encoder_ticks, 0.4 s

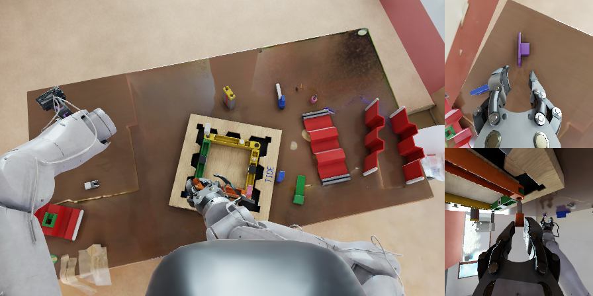R joints -52 -72 17 -112 111 -42 -65, 345 91 117, 54 39 -74, -59 81 0, 18. L joints -6 -62 64 -60 -91 39 16, 538 502 48, 35 60 -72, 72 -67 -20, 38. Camera 190 16 1005, 28 1 -96, 4 -100 0
1459,1228,2243,775,3314,1569,1303,18,1975,1337,2780,1369,1015,2486,2232,38

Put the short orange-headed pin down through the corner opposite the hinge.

1446,1204,2274,807,3317,1603,1275,13,1975,1337,2780,1369,1016,2486,2232,39
